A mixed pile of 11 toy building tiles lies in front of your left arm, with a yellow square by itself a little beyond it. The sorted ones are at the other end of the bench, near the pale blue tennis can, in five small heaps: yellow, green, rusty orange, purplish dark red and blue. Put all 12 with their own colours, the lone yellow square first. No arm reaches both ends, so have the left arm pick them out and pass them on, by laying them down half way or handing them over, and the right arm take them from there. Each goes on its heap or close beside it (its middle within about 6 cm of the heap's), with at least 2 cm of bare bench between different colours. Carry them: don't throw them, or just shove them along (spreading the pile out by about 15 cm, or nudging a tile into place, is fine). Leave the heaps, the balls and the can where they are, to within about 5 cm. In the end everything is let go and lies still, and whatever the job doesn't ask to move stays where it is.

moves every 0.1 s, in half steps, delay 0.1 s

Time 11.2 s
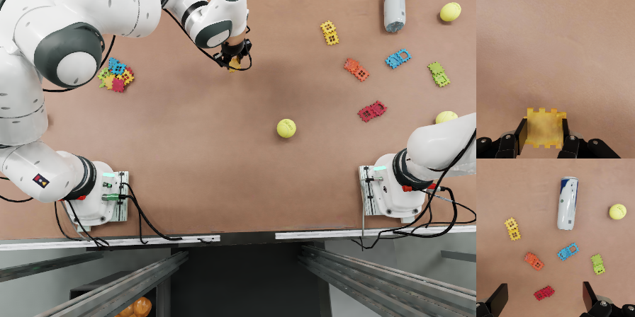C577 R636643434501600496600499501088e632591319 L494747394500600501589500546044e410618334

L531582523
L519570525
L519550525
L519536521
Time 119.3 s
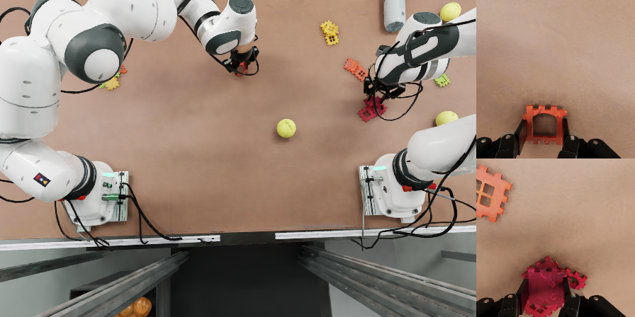C577 R623755363503597477596490472043e629591317 L498759397500600501589500546044e414629341

R498498498 L500500496
R498498498
R498498498
R498498498
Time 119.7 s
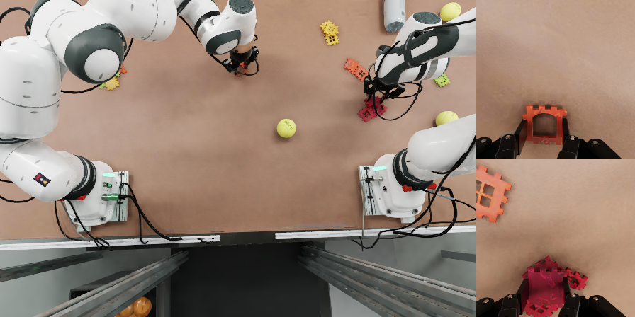C577 R623755363503597477595490472043e629591317 L497759397500600501589500546044e414629341

R498498498
hold
hold
R498496498500500498525 L500500500498500500517
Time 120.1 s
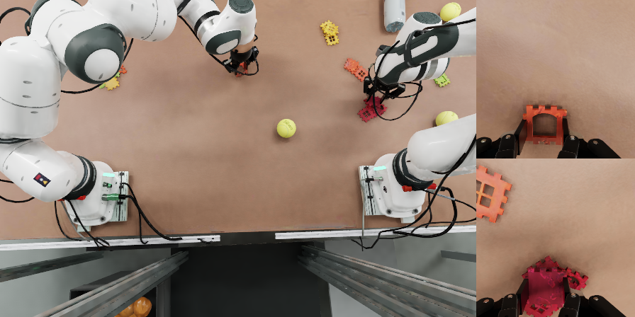C577 R623755363503597477595491472043e629591317 L497759397500600500588500547044e414629341

R498496498500500498525 L500498500498500500517
R498496498500500498525 L502500500500500500517
R498498498500500498519 L502500500500500500511
R498488498500500498507 L500494498
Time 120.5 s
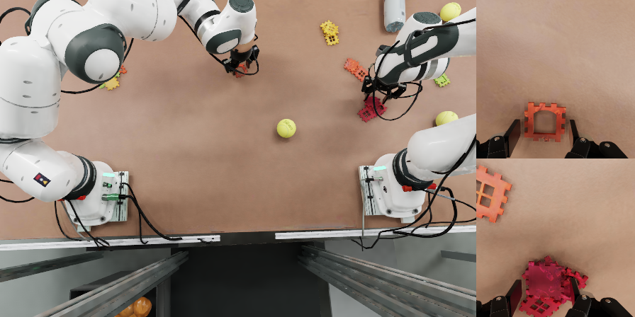C577 R623755363503597477595491472068e629591317 L497759397500600500588500547061e414629341

R498478498 L500486498
R494450498 L496452498
R490424498 L490422498
R460422507500496500500 L458400494
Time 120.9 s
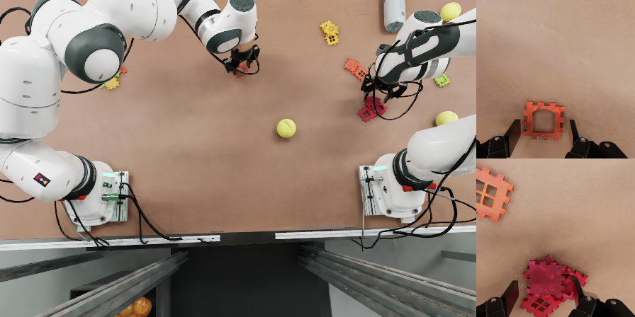C577 R623752363503597476596490472068e629590313 L498756397500600500588500547061e413627340

R429428515502494500500 L426390491
R383452526504488502500 L373414481504498502500
R351474533504484502500 L329444470
R329490538504480502500 L301470461506498504500
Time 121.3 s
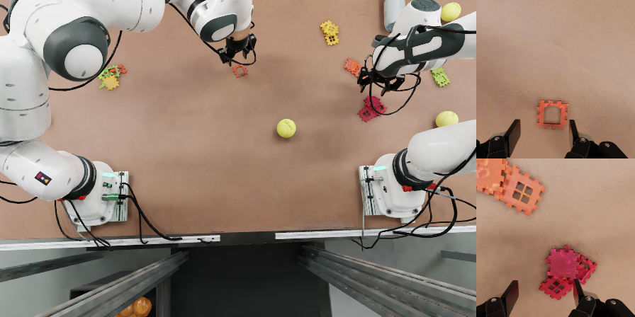C577 R611743367504598481597492478068e627588305 L489744399499600500588501547061e406618337

R318500541502474504500 L289484456508498502500
R314508545502470504500 L288488454512496504500
R314516549502468506500 L288486454514496505500
R314520553502468506500 L288484454518498507500
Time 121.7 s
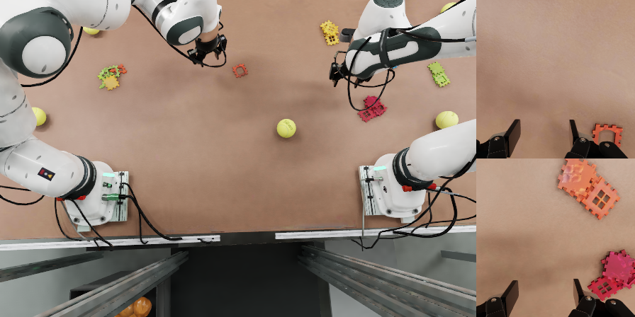C577 R584741372504599486600495494068e622590310 L461744396497600502587502549061e395607330

R316522557504466504500 L289480458520498507500
R318522561506464504500 L289480458522498509500
R316524561508464504500 L291480458522498509500
R316524561508464504500 L295480459520500507500
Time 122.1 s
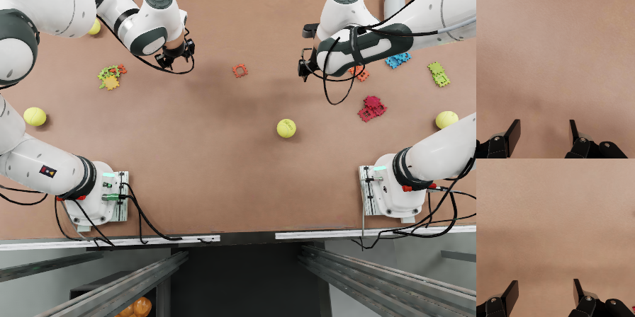C577 R557740379503600491599499514068e615594320 L433744394492599509587502550061e386598322

R316524563508464502500 L299480457520498505500
R316526563508466502500 L303480457518498505500
R318526563506466500500 L308482455516498503500
R322532564504472500500 L314488453514498501500
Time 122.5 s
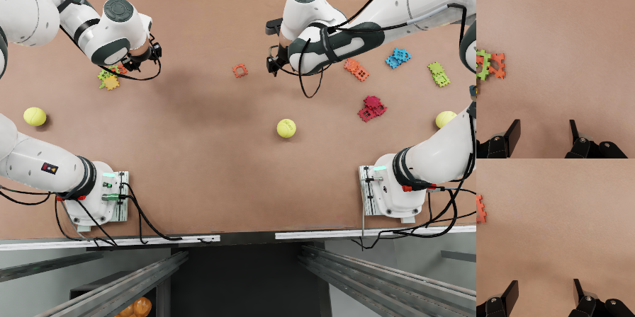C577 R530740385500600497594501534068e605601331 L403744392488598515586503551061e377594314

R323538566504476498500 L322494453512498500500
R346542562502482498500 L346498454510500498500
R366546559502486496500 L371500457508500496500
R410544551502492494500 L421498463506502496500
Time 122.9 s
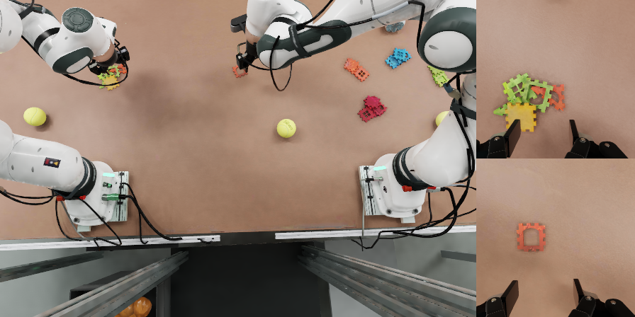C577 R508741390497600499589503545068e596610338 L379745389485597518585503552061e370592311

R446538544502496494500 L459494466506502496500
R479530535502500492500 L491492472506504496500
R499524530502502492500 L507490474506504496500
R507518524502502492500 L511490474504502494500
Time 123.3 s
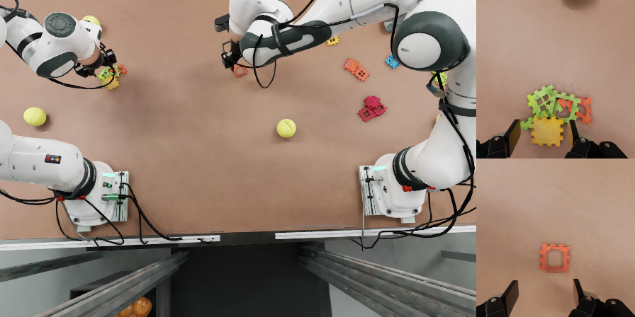C577 R497744393497600498588504547068e590618343 L370746388485597519586503551061e367592311

R511518522502502492500 L511490474504500494500
R511518520502500492500 L511490474504498494500
R511520518502500492500 L511490474504498494500
R507518516502502494500 L509488476504498494500
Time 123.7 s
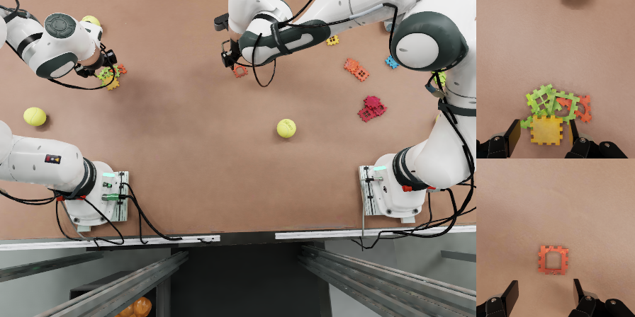C577 R498745395499600499588502547068e589619343 L371746387486597519586502551061e367592310

R502516512 L503488482
R498510506 L500488490
L498492498
hold
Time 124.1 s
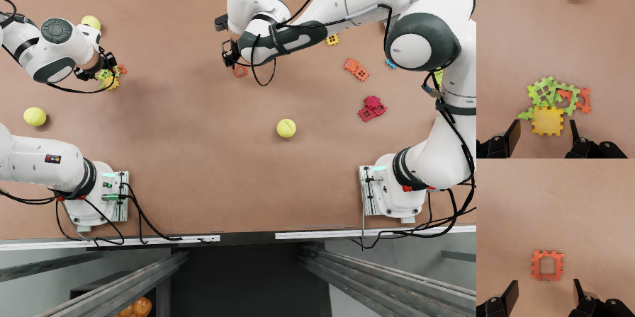C577 R498747396500600499588500547068e588621344 L371744384488597521585500552061e366591307

R502494498 L500502504
R504494498 L500506504
R504496498 L498506504
R504496498 L498506504
R504496498 L498506504
R504496498 L500506504
R504496498 L500506504
R504496498 L500506504
R502504504500502500500 L502516498494500498500
R498514508500506500500 L504526492490500496500
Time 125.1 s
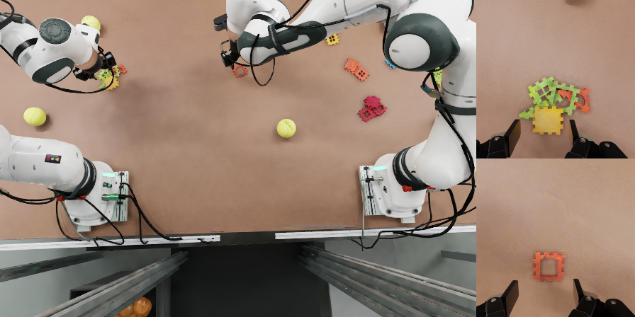C577 R498747396500600500589500546068e588621344 L371744384488597521585499552061e366591307

R498532508 L509544484484500491500
R496548506 L515558481480502489500
R494560504 L517564485484502489500
R488568502 L516566491490502494500
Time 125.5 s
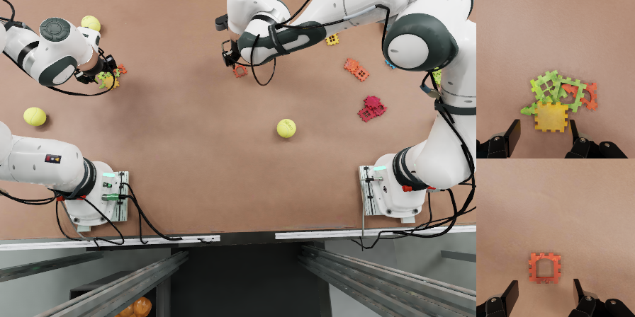C577 R500750397502600499590499544068e588623345 L372750381491599513585501553061e367592312

R484562505 L510556500496502496500
R480554507 L506546508
R480540509 L506532510
R480530509 L508522512
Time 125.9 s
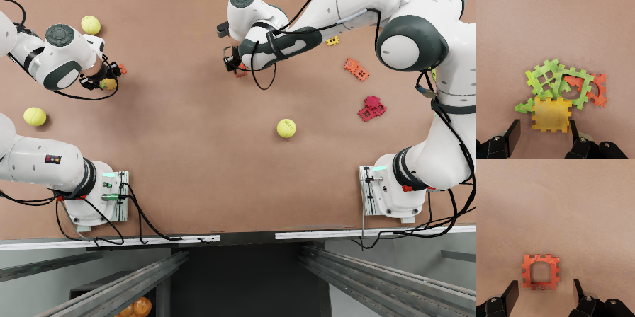C577 R500757396502600499590499544068e586625346 L372757380493599511585500552061e368595320

R480524509 L510514510
R480522509 L510510510
R480522509 L508508508
R480522509 L508508508
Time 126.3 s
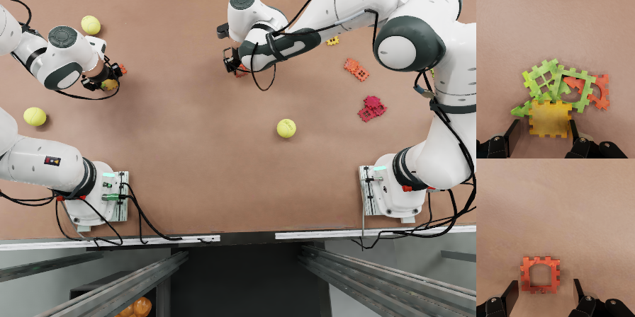C577 R500758396502600499590499544068e586626346 L372759380493599511585501552061e368597323

R480522509 L508506506
R480520509 L508504506
R480520509 L508502506
R480518509 L508502508
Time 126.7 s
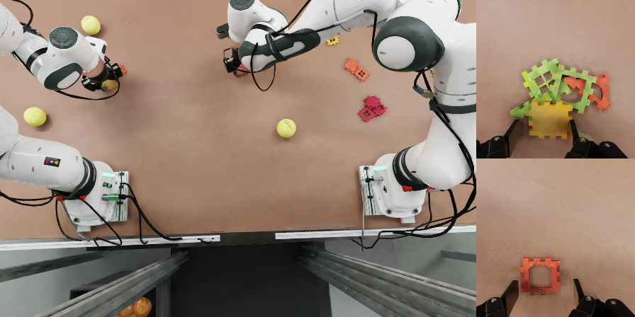C577 R500758396502600499590499544068e585627347 L372760380492599511585501552061e369597324

R482518509 L508502508
R484516507 L508502506
R490512504 L506502504
R494506502
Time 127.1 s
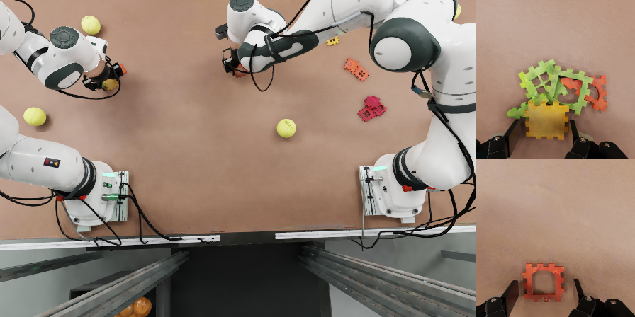C577 R498760397500600500590500544068e585628347 L373760381493599512585500552061e369598324

hold
R500496500
R502494500
R504496498
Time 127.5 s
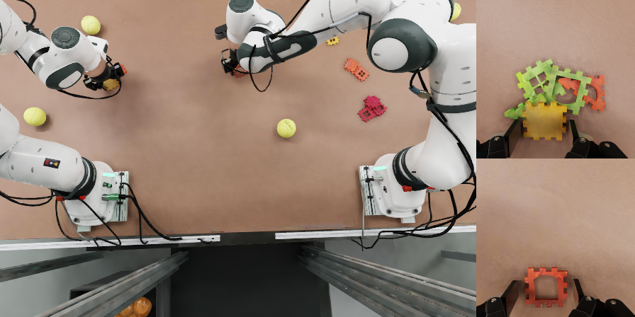C577 R497761397500600500590500544068e584629347 L373760381493599512585500552061e370598325

R504496498
R504496498
R504496498
R504496498
R504496498
R504496498
R504496498500500500460 L500498498500500500460
R504498498500500500460 L500498498500500500460
R504498498500500498460 L500498498500500500460
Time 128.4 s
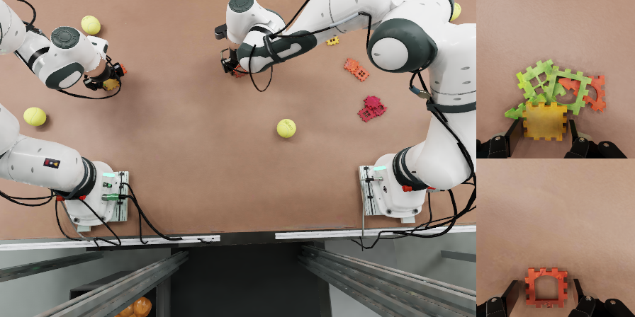C577 R497761398500600500590500544052e584629347 L373760381493599512585500552044e370598325

R504498498500500498460 L498498498500500500460
R504500496500500498460 L498498498500500500460
R506502496500500498460 L500498498500500500460
R506502496500500498460 L498498498
